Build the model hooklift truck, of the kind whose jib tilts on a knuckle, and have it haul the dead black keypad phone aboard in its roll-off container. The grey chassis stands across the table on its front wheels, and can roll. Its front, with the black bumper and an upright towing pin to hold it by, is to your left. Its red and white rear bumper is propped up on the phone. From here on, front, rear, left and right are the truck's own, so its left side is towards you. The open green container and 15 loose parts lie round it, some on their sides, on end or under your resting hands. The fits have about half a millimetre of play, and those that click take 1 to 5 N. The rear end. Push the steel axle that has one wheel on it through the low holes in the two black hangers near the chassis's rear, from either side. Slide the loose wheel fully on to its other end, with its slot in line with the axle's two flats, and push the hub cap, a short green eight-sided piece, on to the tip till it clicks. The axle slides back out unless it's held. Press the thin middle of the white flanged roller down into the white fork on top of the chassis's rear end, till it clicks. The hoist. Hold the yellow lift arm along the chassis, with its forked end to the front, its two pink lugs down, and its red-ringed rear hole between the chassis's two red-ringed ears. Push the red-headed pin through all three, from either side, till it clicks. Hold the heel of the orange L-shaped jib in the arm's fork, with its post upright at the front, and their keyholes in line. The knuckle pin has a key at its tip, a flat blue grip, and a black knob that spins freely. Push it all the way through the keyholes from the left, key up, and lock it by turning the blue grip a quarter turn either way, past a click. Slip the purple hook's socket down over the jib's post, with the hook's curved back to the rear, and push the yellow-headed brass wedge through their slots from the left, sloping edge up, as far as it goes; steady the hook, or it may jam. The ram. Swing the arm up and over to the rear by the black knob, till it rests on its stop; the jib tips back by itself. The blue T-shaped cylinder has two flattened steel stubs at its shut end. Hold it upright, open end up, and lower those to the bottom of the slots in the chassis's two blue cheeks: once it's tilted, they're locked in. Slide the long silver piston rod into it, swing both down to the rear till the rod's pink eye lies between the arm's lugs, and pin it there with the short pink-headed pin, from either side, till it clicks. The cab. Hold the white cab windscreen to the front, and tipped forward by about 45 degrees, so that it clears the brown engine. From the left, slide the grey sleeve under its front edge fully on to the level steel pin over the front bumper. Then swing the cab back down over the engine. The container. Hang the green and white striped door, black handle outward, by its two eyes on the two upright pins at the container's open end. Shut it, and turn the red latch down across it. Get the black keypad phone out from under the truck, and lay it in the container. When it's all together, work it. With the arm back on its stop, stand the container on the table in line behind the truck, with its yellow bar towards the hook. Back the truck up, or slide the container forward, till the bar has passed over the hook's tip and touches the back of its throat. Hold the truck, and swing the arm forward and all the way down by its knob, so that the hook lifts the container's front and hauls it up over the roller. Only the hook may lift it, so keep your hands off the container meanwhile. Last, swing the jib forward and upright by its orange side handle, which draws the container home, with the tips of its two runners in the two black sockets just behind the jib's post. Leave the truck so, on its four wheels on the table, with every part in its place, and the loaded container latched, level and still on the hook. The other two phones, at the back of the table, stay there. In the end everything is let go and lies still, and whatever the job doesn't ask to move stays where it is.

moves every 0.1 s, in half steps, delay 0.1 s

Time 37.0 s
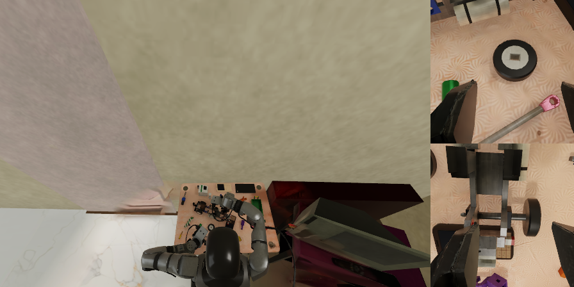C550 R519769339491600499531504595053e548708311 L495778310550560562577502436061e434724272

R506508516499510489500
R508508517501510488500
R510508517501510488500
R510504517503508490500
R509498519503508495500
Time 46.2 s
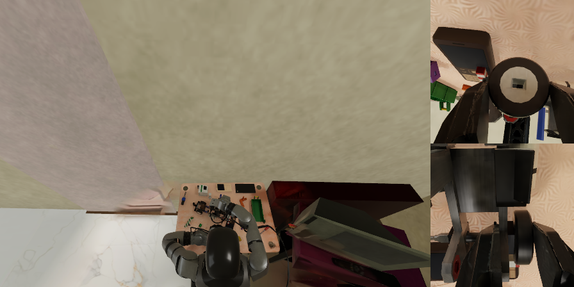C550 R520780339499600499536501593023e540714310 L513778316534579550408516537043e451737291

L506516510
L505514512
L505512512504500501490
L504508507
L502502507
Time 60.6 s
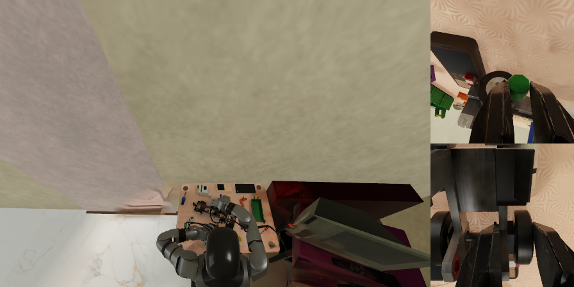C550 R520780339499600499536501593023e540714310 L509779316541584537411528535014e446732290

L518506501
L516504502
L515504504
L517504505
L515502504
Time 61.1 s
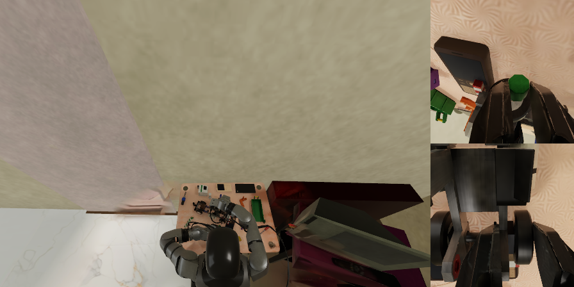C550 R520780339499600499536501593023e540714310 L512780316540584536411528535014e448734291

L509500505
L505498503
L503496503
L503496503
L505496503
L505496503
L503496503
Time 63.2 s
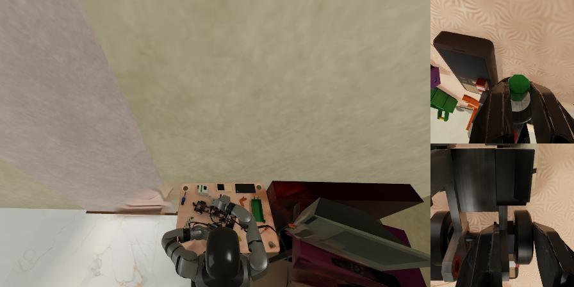C550 R520780339499600499536501593023e540714310 L514781317541583538411528536015e450735292

L503500505
L505500505
L505498505
L504498507
L504498509
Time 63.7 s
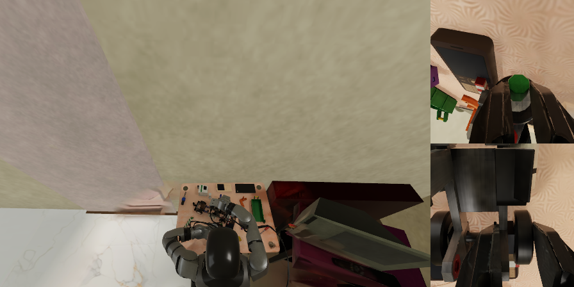C550 R520780339499600499536501593023e540714310 L514781319541583538411528536015e451735293

L507498514
R497500497 L506496516501498498490
R493500494498500501490 L505494518
R489502487495500503490 L504490518502496499490
R486504482493498504490 L504488522505496497490
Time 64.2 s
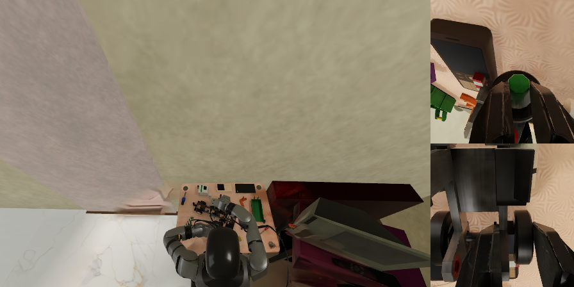C550 R520780339499600499536501593023e540714310 L515781320541583537411527536014e452735294

R484504481493498504490 L502486523505494497490
R484504483493498504490 L503486521505496495490
R486504484493498504490 L503486521505496497490
R489502489495498505490 L502490515503496497490
R491500494497498503490 L501492511
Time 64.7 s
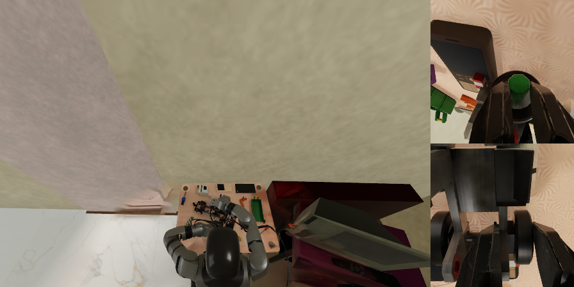C550 R520780339499600499536501593023e541714310 L515781320541583537411527536014e452735294

R492500492 L503492511503496497490
R495498497499500502490 L500494506501496498490
R498498501 L500498500499498498490
R498498501
L501496502
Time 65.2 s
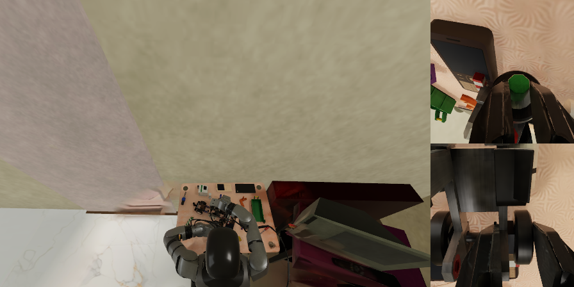C550 R520780339499600499536502593023e541714310 L515781320541583537411528536014e452735294

L501496502
R496498501 L499496502
L499496502
L501496504
L501498502
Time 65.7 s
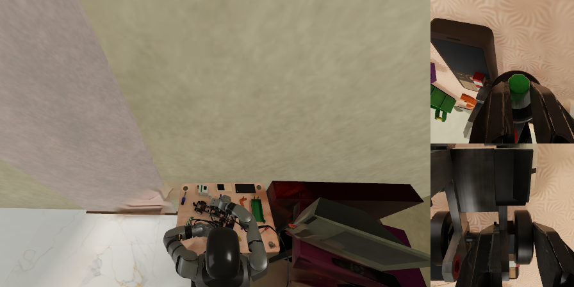C550 R520780339499600498537502593023e541714310 L515781320541583537411528535014e452735294

hold
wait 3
L501498502502500501514
L501498502502500501513
L499500502500500500510
L496504499
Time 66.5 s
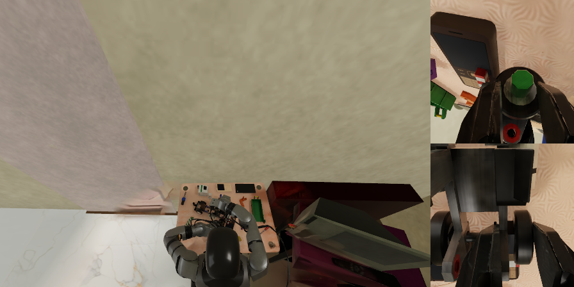C550 R520780339499600498536502593023e540714310 L516780321542583538411529535026e451734294

R500500500500500500514 L493494494
R500500500500502500513 L489486489
R501500502502502501510 L485470479
R509508498 L484458475
R505496497 L491470479
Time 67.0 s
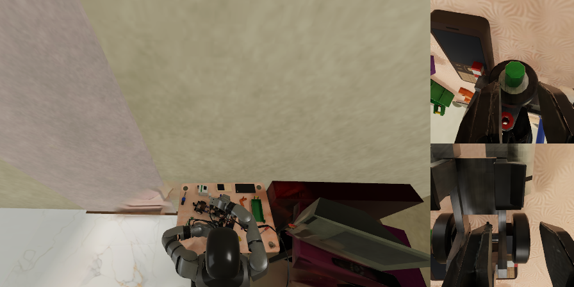C550 R519779340498600499536502593035e540712310 L512775319540583538410528535026e449733293

R500478500 L500486485
R490450506 L502496492
R483432508 L502500494
R491454504 L499500496
R493470511506508508510
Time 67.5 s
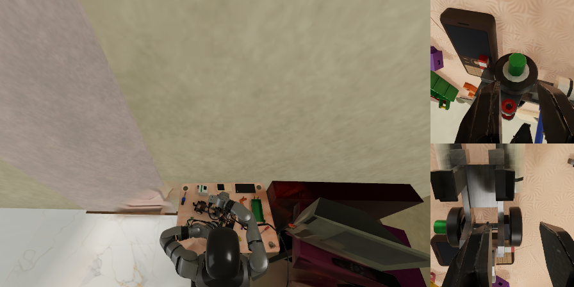C550 R516768341497600500537501593037e541708311 L512774318541583538411528535026e448732293

R488474520514514516510 L501500496
R480470528522518525506
R474476526521518529500
R471480530523518531500
R470480533525520532500
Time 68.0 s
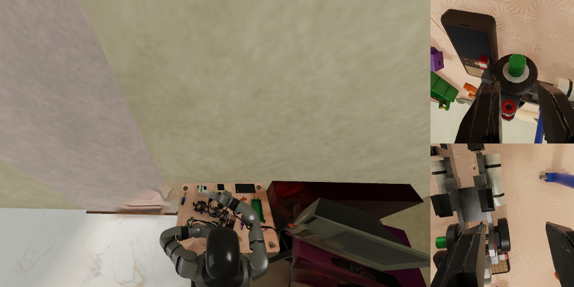C550 R512764347481597517549495587044e546710311 L512774318541583537411529535026e448732293

R470482535524520533500
R470482535524518533500
R469486539524518535500
R469488539523518537500e523532490
R471490538522516535500e522530487
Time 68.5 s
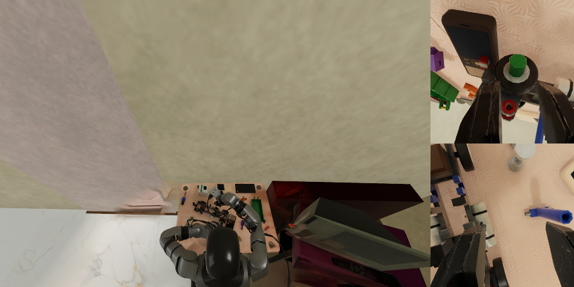C550 R508764354464586535563495577044e551718309 L512774318541583537411529535026e448732293

R471492530520512532500
R475494522516510525500
R478494519513506522500
R483496518512506518500
R484500514510506517500
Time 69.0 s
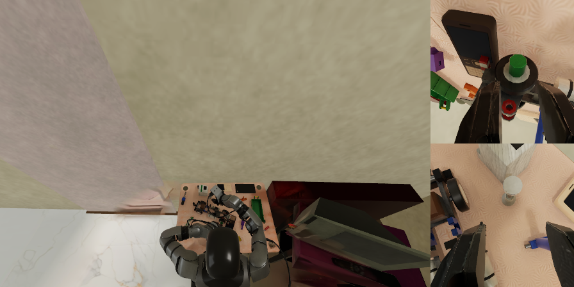C550 R504765358453577544569499573044e553723307 L512774318541583537411529535026e448732293

R488502515510506515500
R489502518510506515500
R490498514508504510500
R494496509504502507500
R495496503
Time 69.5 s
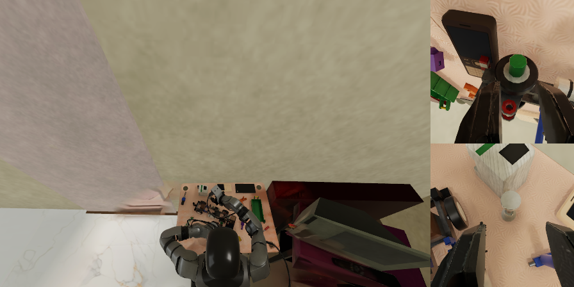C550 R503766360450571549571502570044e553726305 L512774318541583537411529535026e448732293

R496494501
R498496501
R498496501
R498496501
R496496499
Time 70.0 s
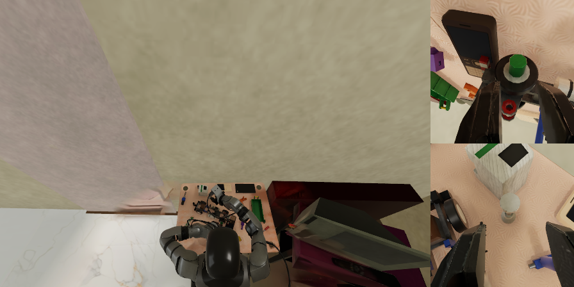C550 R502766361449570550571502570044e553726305 L512774318541583537411529535026e448732293

hold
hold
hold
hold
R491514510500500500491
R483524516501500498491
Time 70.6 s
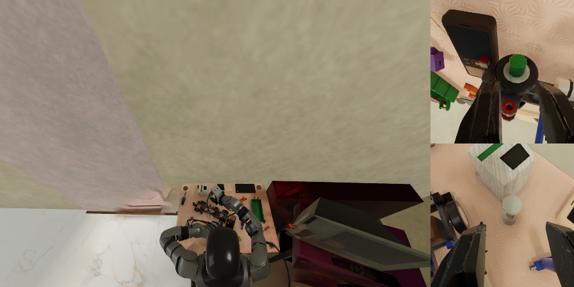C550 R501767361448569550571503570039e551726305 L512774318541583537411529535026e448732293

R487530524503502497494
R492524523
R499518518
R498512514
R496510514
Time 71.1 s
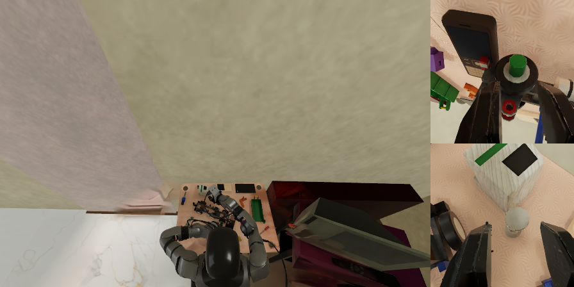C550 R498771364449569551572503570036e545726306 L512774318541583537411529535026e448732293

R494512513
R496512514
R499512512
R501510511
R504506507
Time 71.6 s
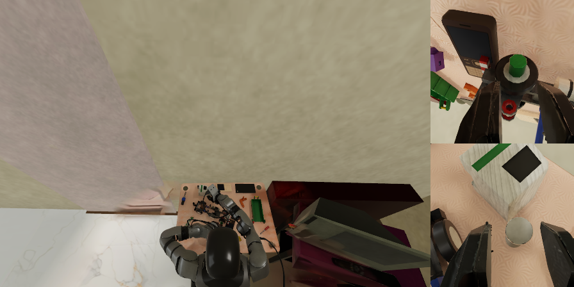C550 R496774366448569551572503569036e541724306 L512774318541583537411529535026e448732293

R505502505
R503500503
R503500503
hold
hold
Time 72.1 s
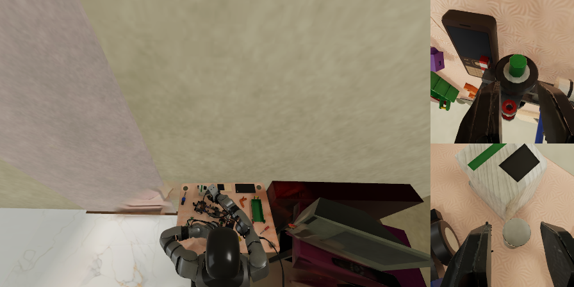C550 R496774367449569551572502569036e540724306 L512774318541583537411529535026e448732293

hold
hold
R500500500500498500464
R500500500500500500464
R500500500500500500479
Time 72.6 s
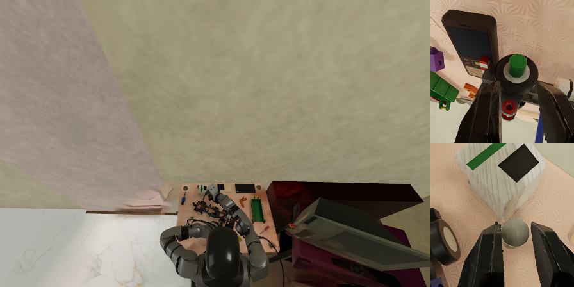C550 R496774367449569551572501570019e540724306 L512774318541583537411529535026e448732293

R500500500500500500481
R498500499500500500481
R500500500500500500481
L501494502488492497540
L505488505477482494540
R508470502502498499490 L505484512469474494528
